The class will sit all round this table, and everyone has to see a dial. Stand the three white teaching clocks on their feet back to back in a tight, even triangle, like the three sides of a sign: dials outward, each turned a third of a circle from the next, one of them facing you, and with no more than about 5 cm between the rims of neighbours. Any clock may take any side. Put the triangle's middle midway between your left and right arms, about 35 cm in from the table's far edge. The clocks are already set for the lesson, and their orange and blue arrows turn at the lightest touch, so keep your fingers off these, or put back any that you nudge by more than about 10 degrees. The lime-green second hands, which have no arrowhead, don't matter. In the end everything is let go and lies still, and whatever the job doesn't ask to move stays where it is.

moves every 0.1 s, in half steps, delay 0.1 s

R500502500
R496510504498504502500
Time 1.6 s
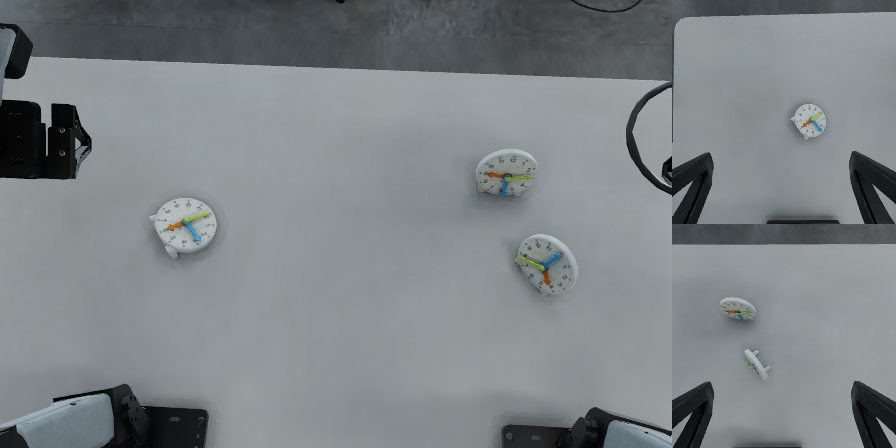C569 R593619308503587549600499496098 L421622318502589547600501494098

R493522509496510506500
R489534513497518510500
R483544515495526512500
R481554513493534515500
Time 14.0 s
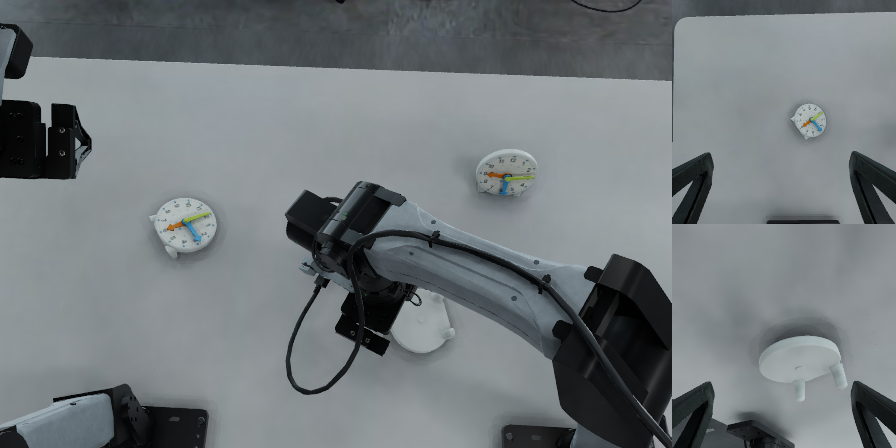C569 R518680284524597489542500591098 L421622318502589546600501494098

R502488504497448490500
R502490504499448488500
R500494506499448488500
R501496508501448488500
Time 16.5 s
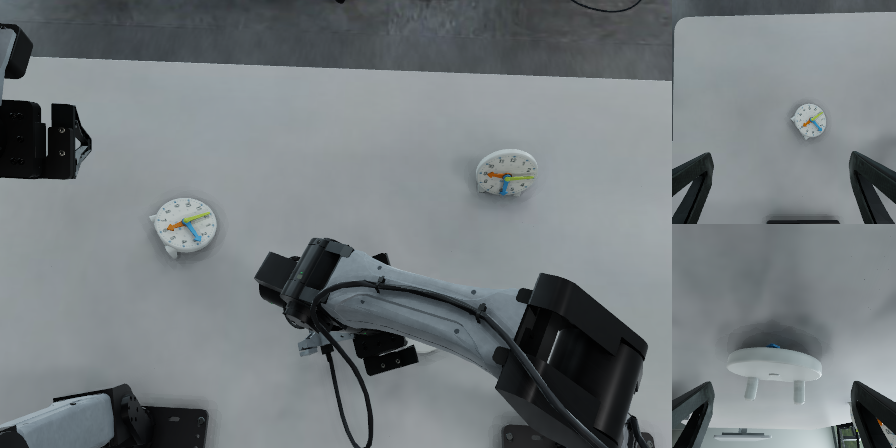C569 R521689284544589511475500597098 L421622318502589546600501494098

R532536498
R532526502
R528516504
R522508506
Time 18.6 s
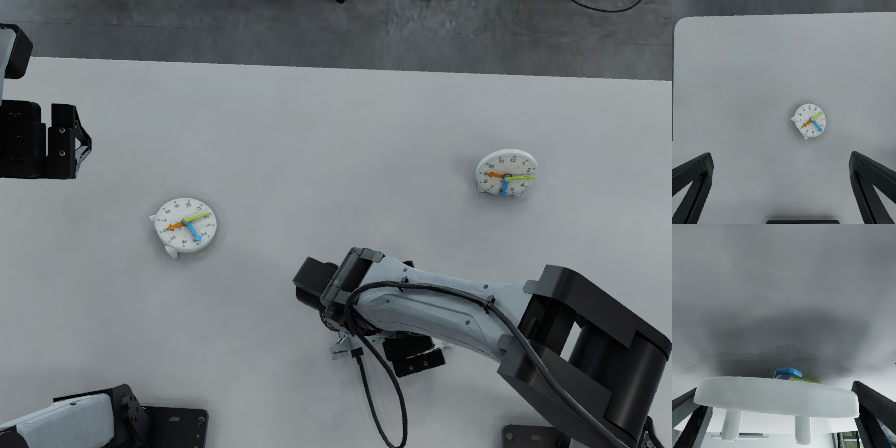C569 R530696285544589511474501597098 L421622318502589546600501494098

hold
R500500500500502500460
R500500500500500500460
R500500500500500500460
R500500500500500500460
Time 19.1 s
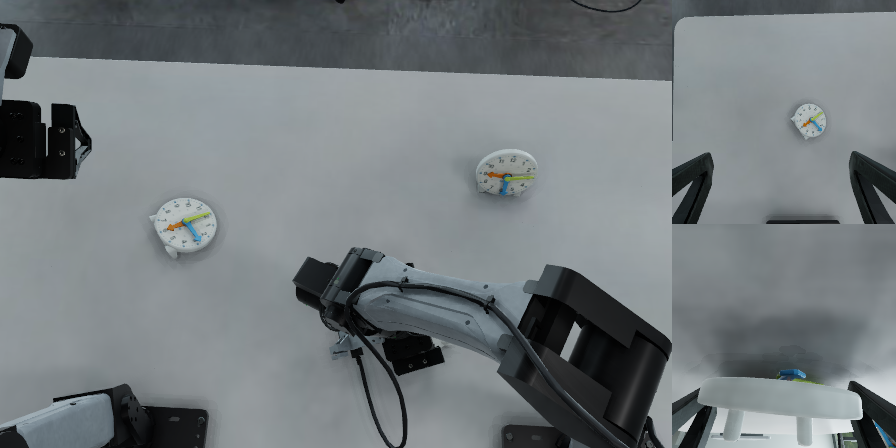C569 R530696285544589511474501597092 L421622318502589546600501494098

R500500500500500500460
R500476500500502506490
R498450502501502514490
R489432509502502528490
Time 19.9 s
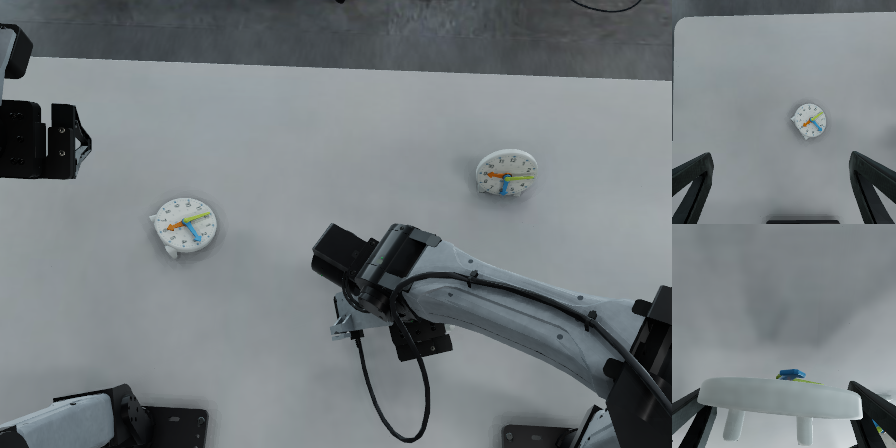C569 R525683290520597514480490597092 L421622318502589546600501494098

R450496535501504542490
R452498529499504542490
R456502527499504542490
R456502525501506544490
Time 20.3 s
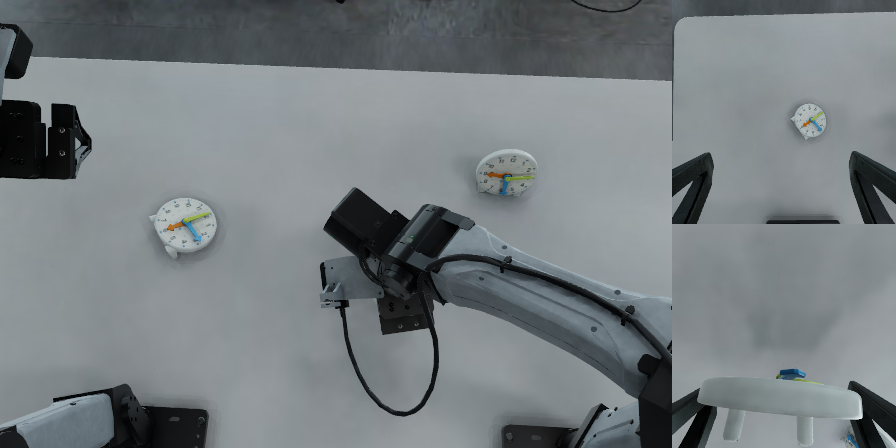C569 R517682298495598518487481597092 L421622318502589546600501494098

R457500523501506544490
R459500519501508544490
R461500519501510546490
R463500517499512546490
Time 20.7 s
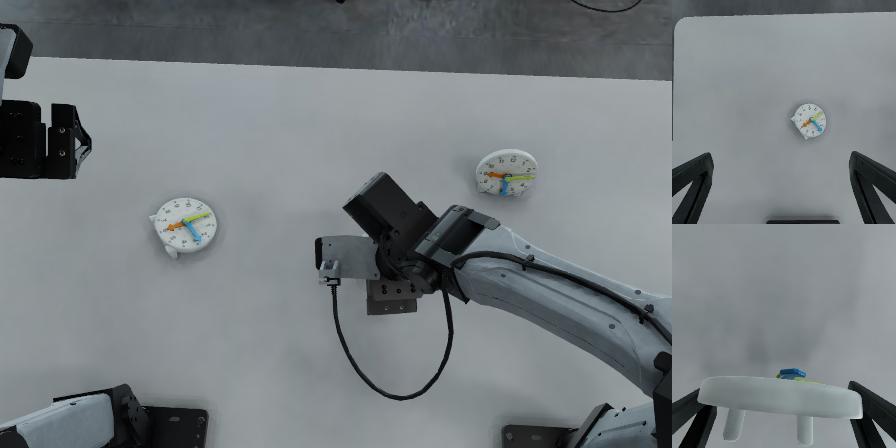C569 R510682304470592525497473596092 L421622318502589546600501494098

R463500517499514546490
R463500515499516546490
R467500512499518544490
R471502512497518544490
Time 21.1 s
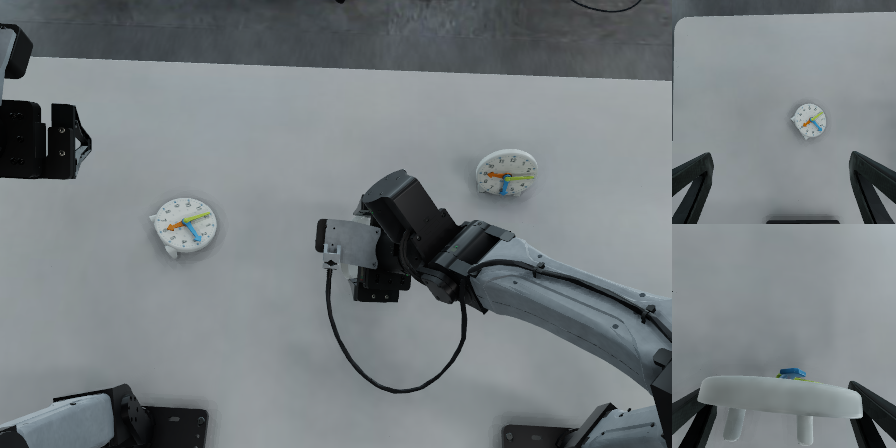C569 R504682310449579534512467594092 L421622318502589546600501494098

R471502514497520544490
R473506514497520544490
R475514512495520544490
R481532509491522541490
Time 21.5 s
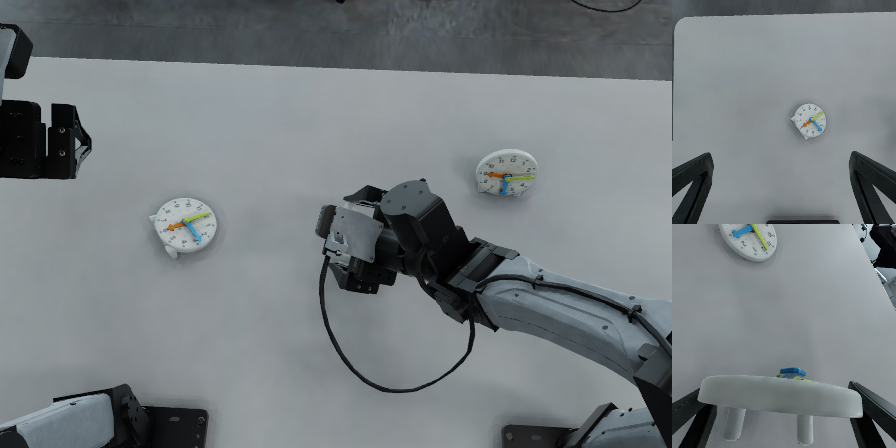C569 R498677315432557546530464588092 L421622318502589546600501494098

R484548507487522539490
R490558503486520535490
R494562500486518529490
R498562498483516519490
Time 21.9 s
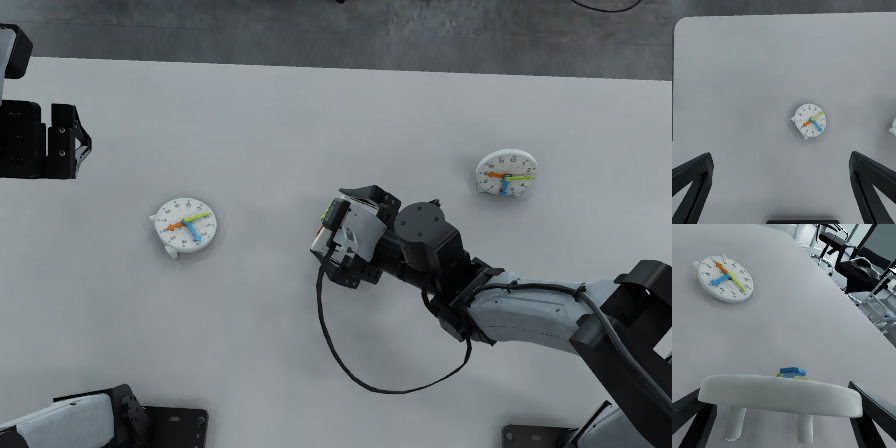C569 R495679317425538554546471584092 L421622318502589546600501494098

R500558496484512507490
R500548494486508503490
R497544492490506499490
R495546492492504499490
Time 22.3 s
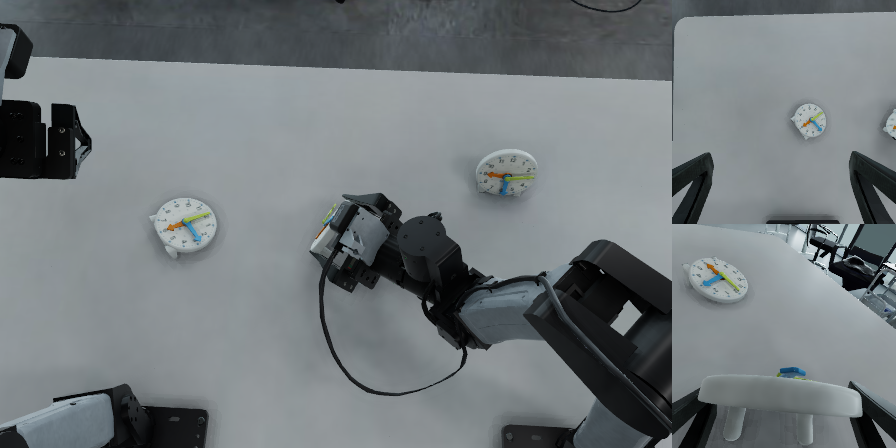C569 R495684318425536556550476583092 L421622318502589546600501494098

R495544492492502497490
R497540492492502497490
R497532492492502497490
R495528492494502496490
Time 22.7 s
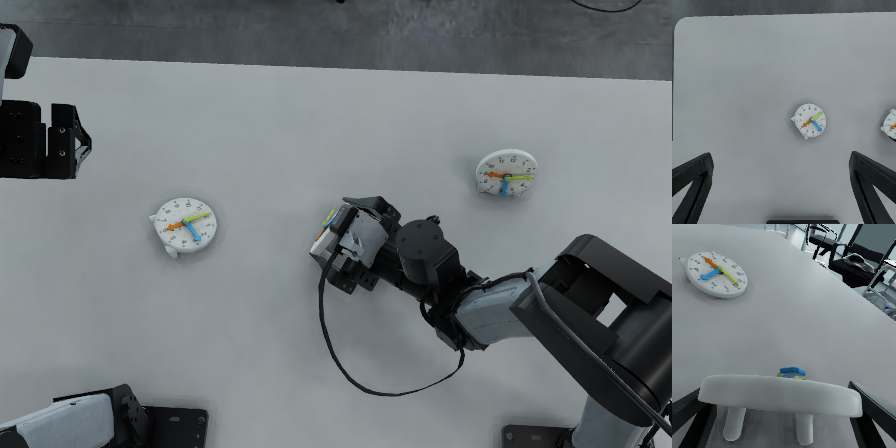C569 R495686318425536556551477583092 L421622318502589546600501494098

R495528492494502496490
R495528492494502496490
R495528492492500497490
R498522494494500498490
R498510498
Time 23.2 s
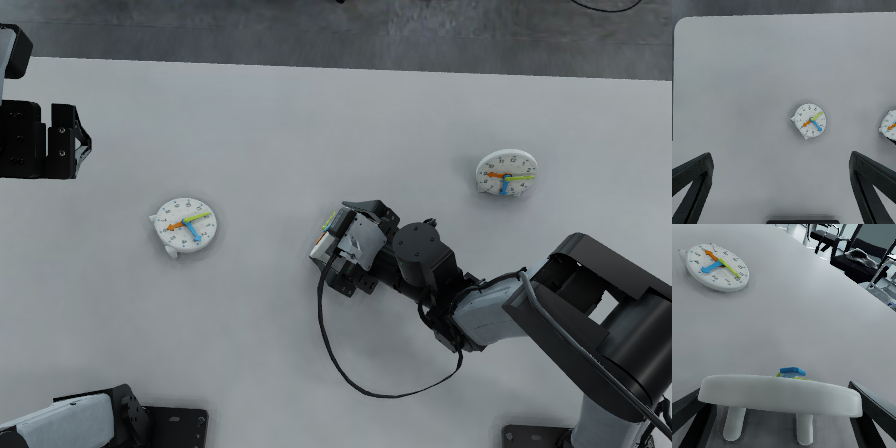C569 R495688317426538555551478583092 L421622318502589546600501494098

R498508498
R498506498
R498506498
R498506498
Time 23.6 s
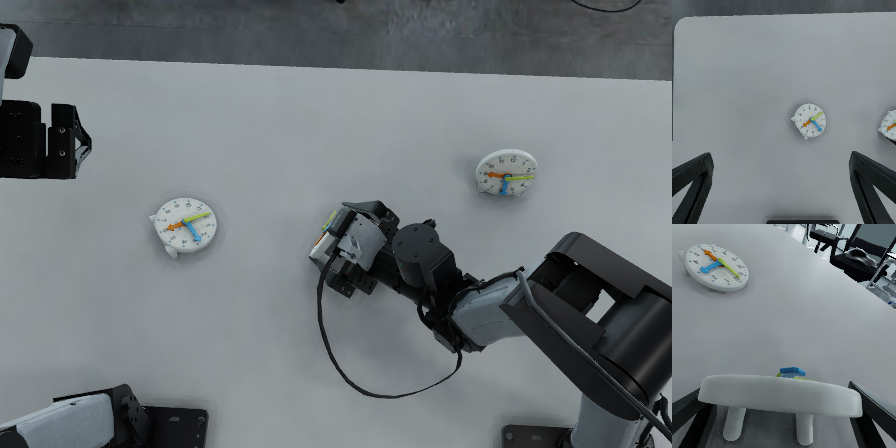C569 R495688317426538556551478583092 L421622318502589546600501494098

R498506498
R498506498
R500506498
R500506498
R500506500
R500506500498500498514
R500504500498500498508
R500504500498500498506
R496484504
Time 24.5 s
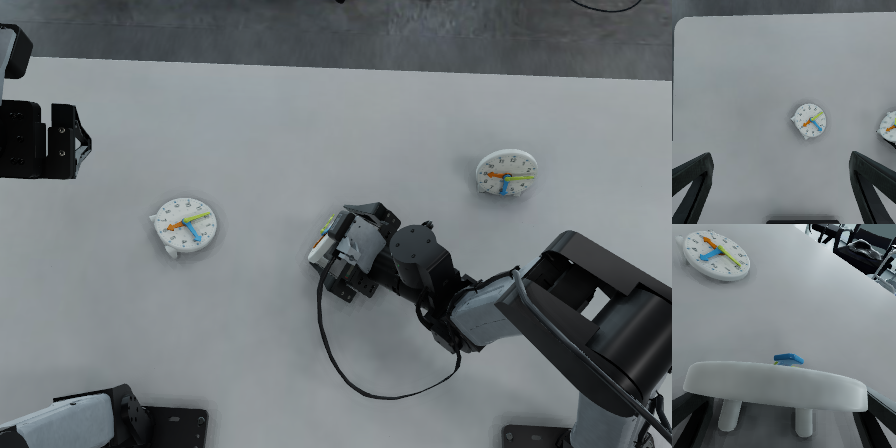C569 R496692316427542554551479584098 L421622318502589546600501494098

R496478506506500506500
R496478506506500506500
R506468498504500504500
R515460487
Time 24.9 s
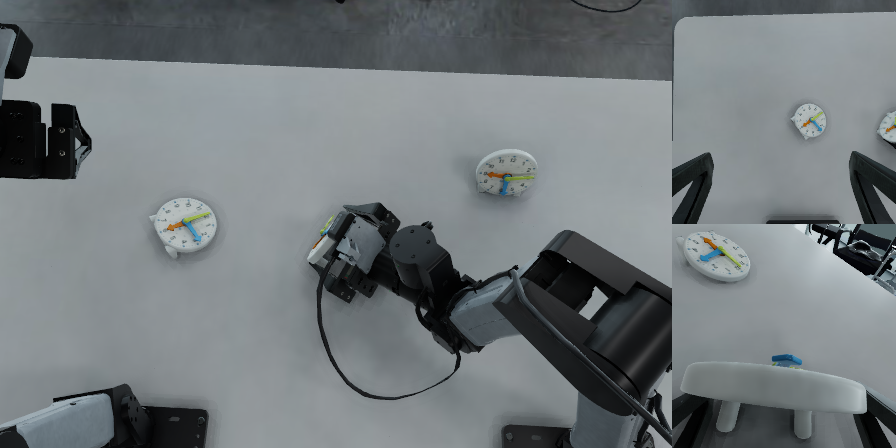C569 R495691316427541555551479584098 L421622318502589546600501494098

R520436477
R526422470
R518412471
R510408473
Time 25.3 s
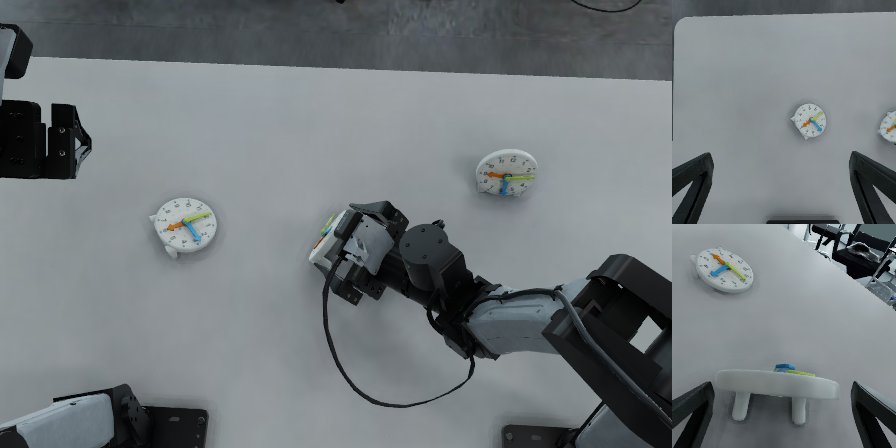C569 R498681313427541554550479584098 L421622318502589546600501494098

R505430480504502504500
R526440504504510500500
R552450523499518492500
R548448531502518494500
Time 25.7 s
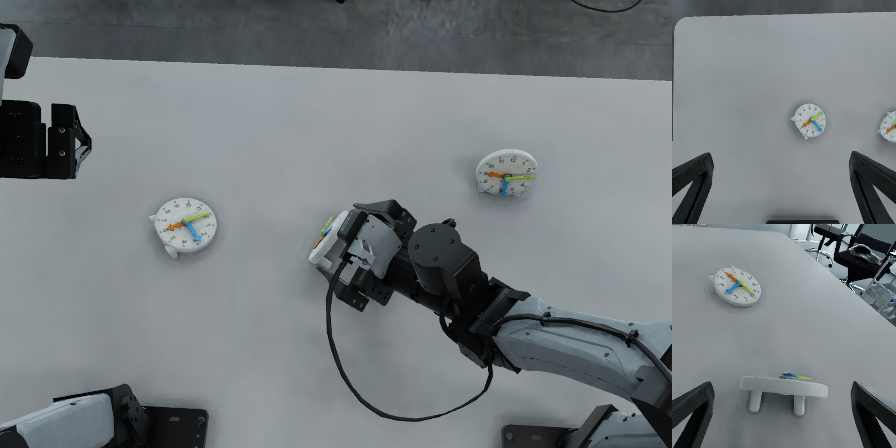C569 R501675308429547553550481584098 L421622318502589546600501494098

R555444548506522498500
R564458556504522496500
R574470555501524492500
R570466553503524492500 L514526505492508501500
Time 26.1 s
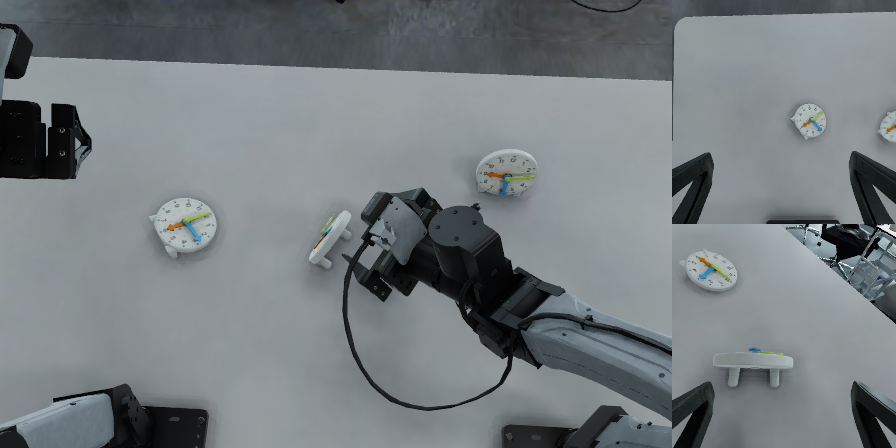C569 R512672314438553558559481579098 L421622318502589546600501494098

R566462552503522492500 L527554508486514501500
R568462553501524492500 L537576513480520501500
R570464551501524490500 L537584515476524504500
R570464551499526490500 L537584513474526506500
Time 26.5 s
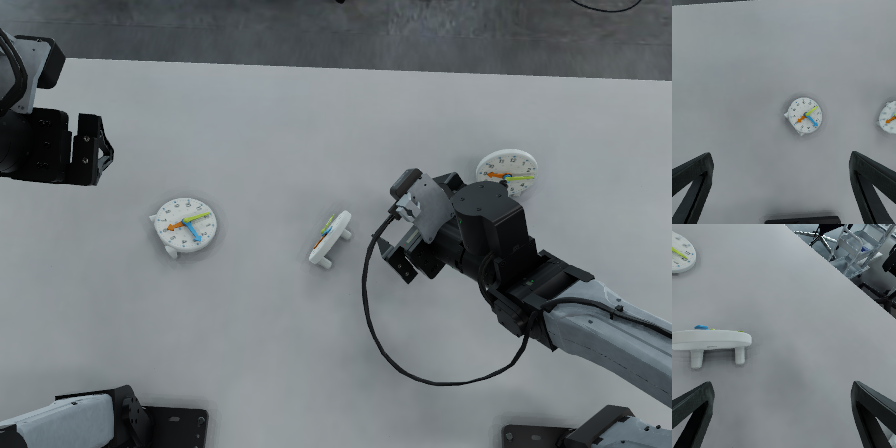C569 R522672320450561562567482572098 L426631320506592538599499486098

R563464548501524492500 L533574512476524508500
R564464550499526492500 L533574512477526510500
R567468547495528492500 L533576514477528512500
R557470542498524494500 L527566510481524509500
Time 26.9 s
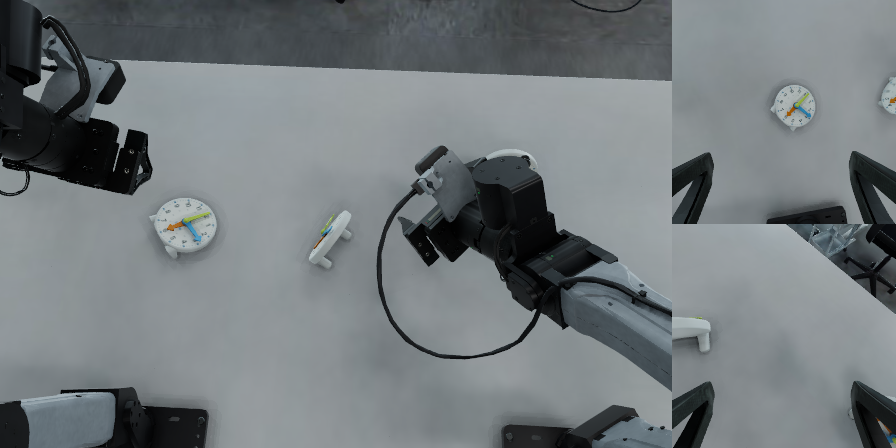C569 R532671325462568563574481565098 L433643322508597524596499473098

R559474544494528494500 L527568508477528512500
R567484544487534493500 L529570510475530514500
R553486538492528495500 L523556508481526511500
R553488538490530497500 L521556507479526513500
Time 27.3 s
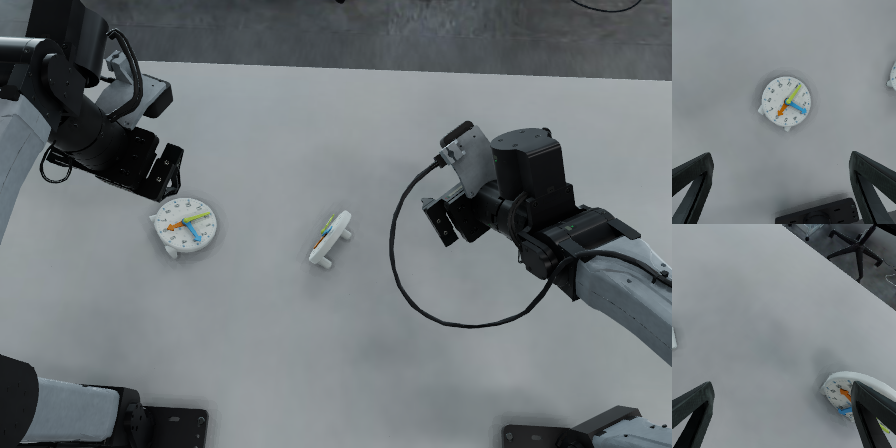C569 R541668330473573563582482555098 L438654324506599509592498460098

R559490538484534497500 L521556507479530515500
R567490544480540497500 L527566510473536518500
R567488546480544499500 L527564512471538520500
R563488542480544501500 L523552514475538522500
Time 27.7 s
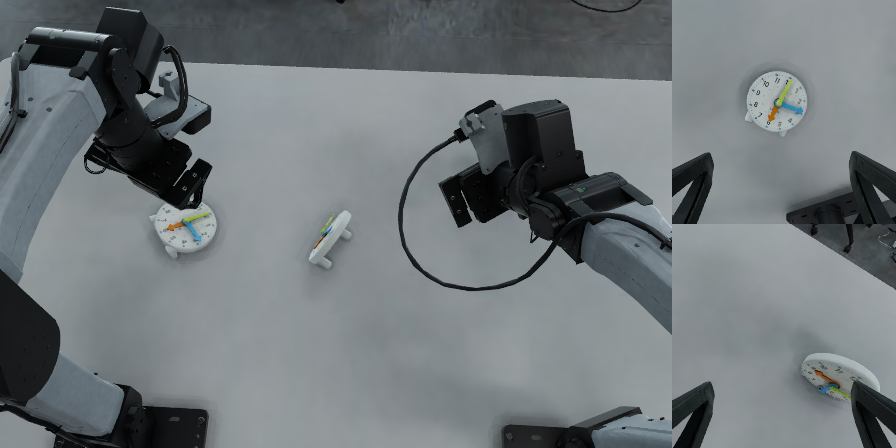C569 R549669334485582555589487543098 L442666324499600494585497447098

R561490540480546503500 L521544517478540524500
R559492538480546505500 L515542515480540525500
R555494536482546507500 L511542515480540525500
R540496527490534507500 L505526512487528519500
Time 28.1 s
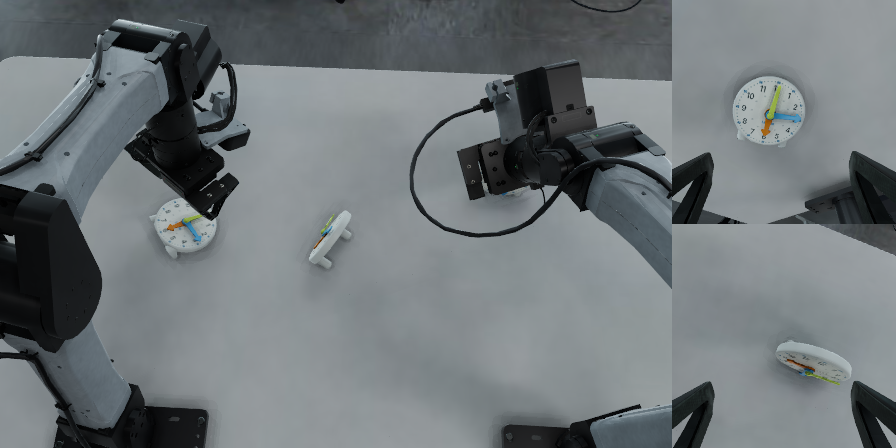C569 R557668338495589544597493524098 L446674325486597481573497432098

R534502524490534507500 L501522512489528519500
R531506518486532507500 L499518510489526519500
R534508522488532507500 L501520510489526519500
R527510518490528507500 L499520508491524517500
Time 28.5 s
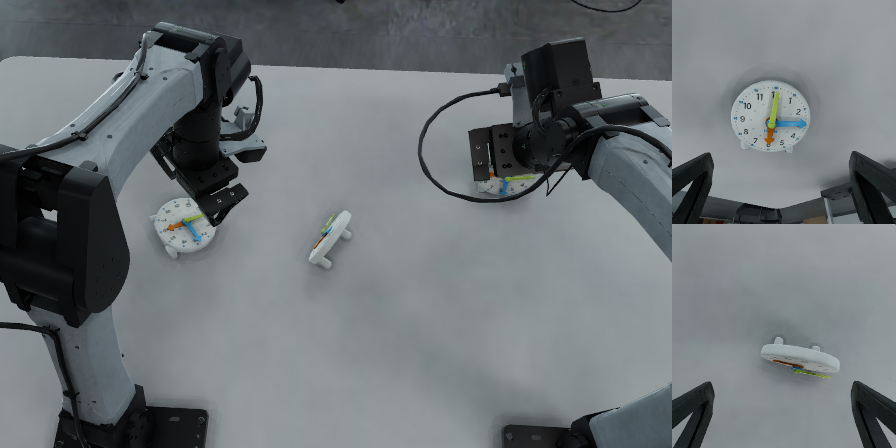C569 R561670340499593538600498509098 L447679326475594476564498423098

R519510513494524506500 L499516508493520515500
R515512511494520506500 L497512508495518512500
R515514509494518506500 L498514506495516512500
R515514509494518506500 L498514506495516512500
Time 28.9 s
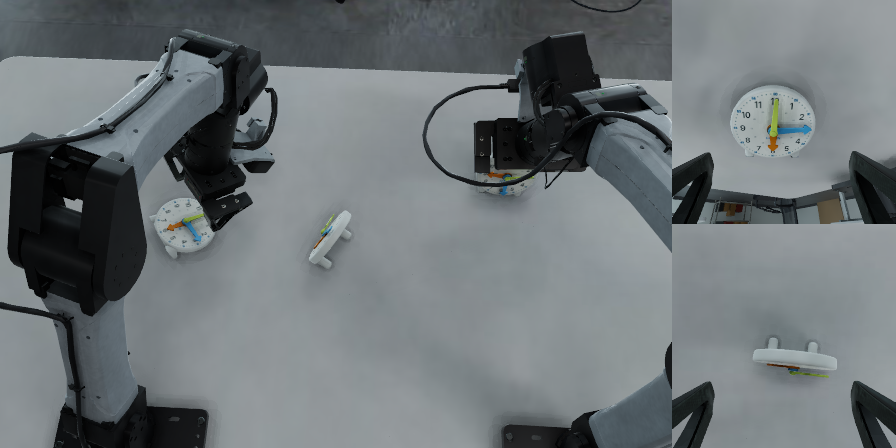C569 R562672341500594535600500500098 L447682326468592475558498419098

R513512509494516506500 L498514506495514512500
R511506509496512504500 L498510506495512510500
R511502509498508502500 L498504506498508506500
R509500507 L498498506498506504500
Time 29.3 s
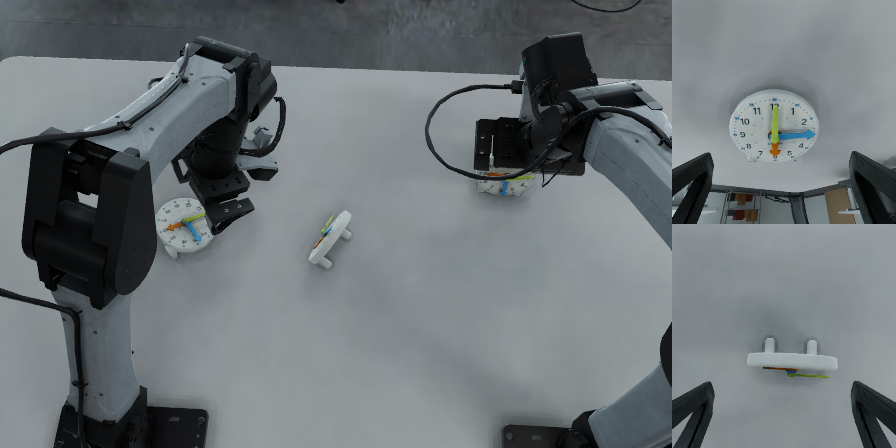C569 R563674341500595532600502494098 L447684326464590474555498416098

R509498507 L500498506500506504500
R509498507 L500498506
R509498507 L500498506
R508500505 L500498504
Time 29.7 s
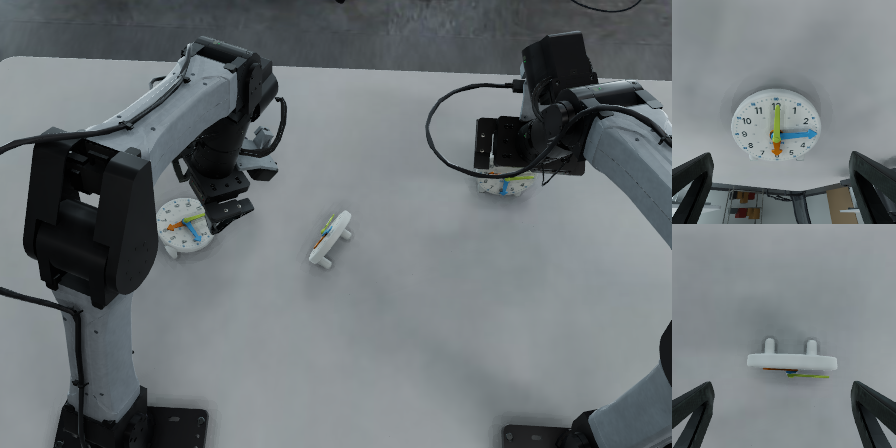C569 R563674342501595532600502493098 L447683327463589475554499416098

R506502504
hold
hold
hold
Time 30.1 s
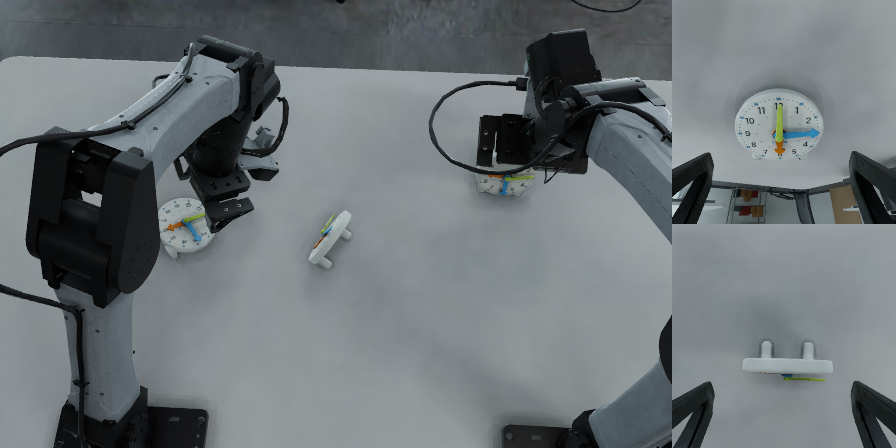C569 R564674342501595532600502492098 L447683327461589476553499415098

hold
L494528496
L490550495
L485562489
L474554478494500500500
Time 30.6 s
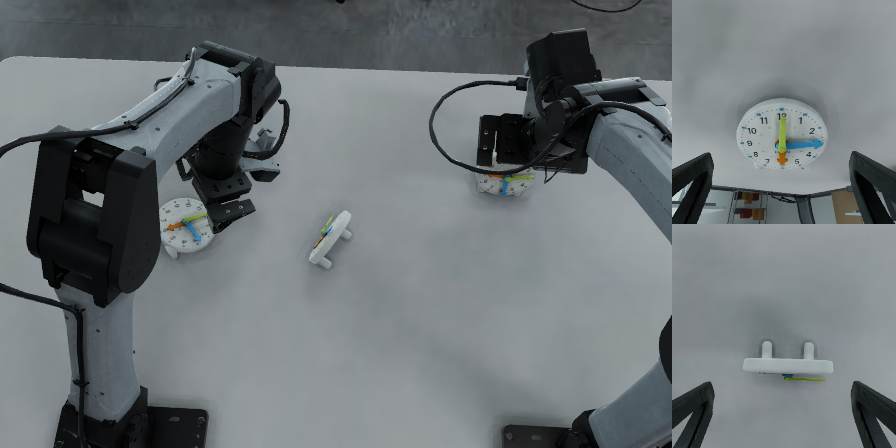C569 R564674342501595532600502492098 L447688327462589477552500415098

L468542476
L466530476
L467520480
L475508486
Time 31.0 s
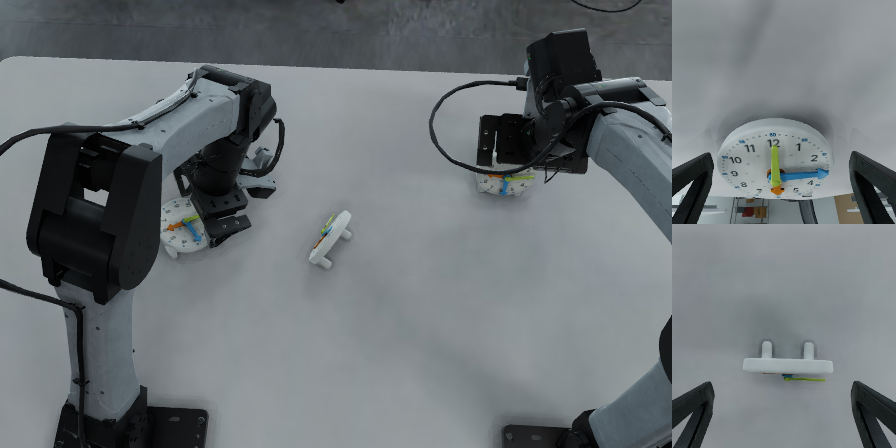C569 R564674342501595532600502492098 L444695324461589475551498414098

L479502487
L479498489
L475496488
L475492490504496500500
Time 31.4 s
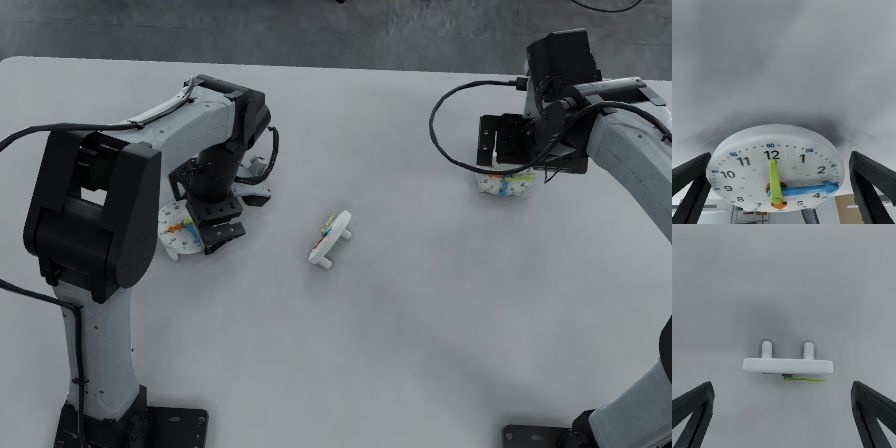C569 R564674342501595532600502492098 L441697322460588473551496414098

L477488492506496498500
L484486497508496497500
L488484497508498497500
L490484499508498497500
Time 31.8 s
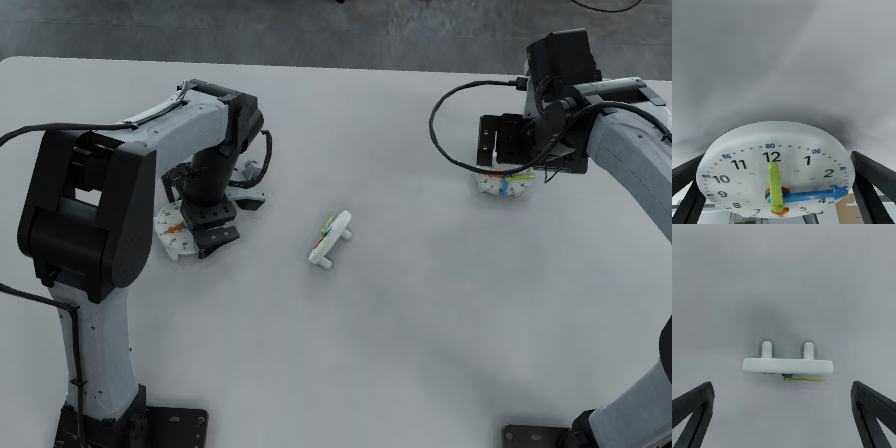C569 R564674342501595532600502492098 L440698322460587472551496414098

L492486499508498497500
L492486501508498497500
L492486499508496497500
L494486500506498498500
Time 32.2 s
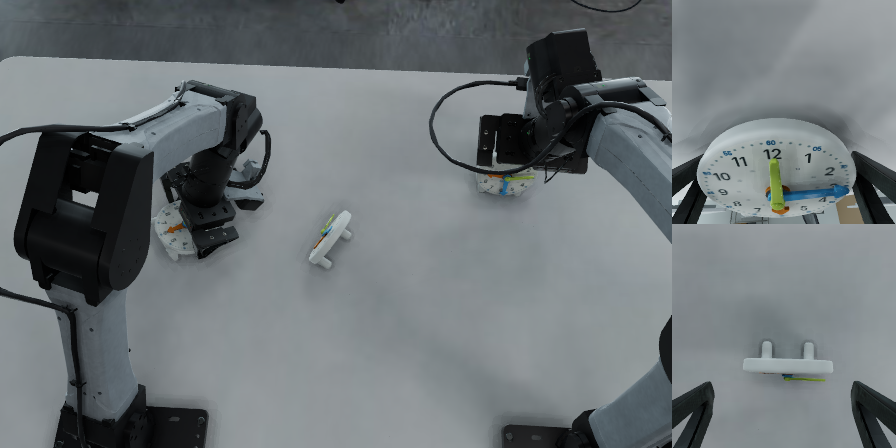C569 R564674342501595532600502492098 L439697322461588474551498414098

L496494500
hold
hold
hold
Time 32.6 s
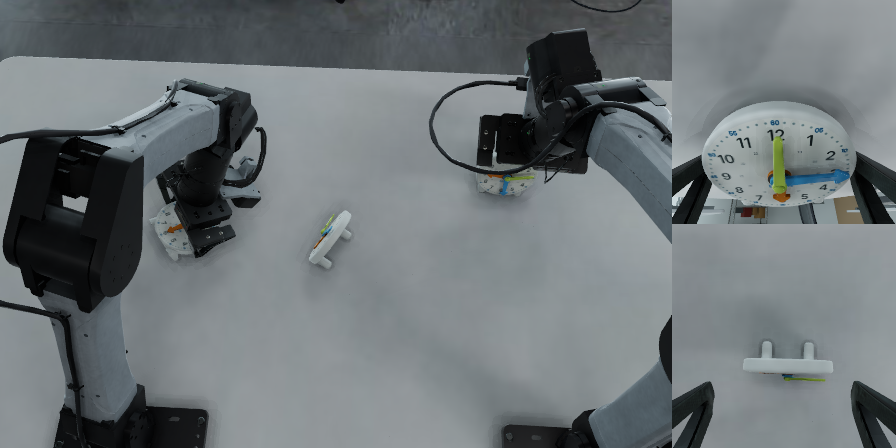C569 R564674342501595532600502492098 L439696321461589475552498414098

hold
hold
L500500500500500500460
L500500500500500500460
L500500500500498500460
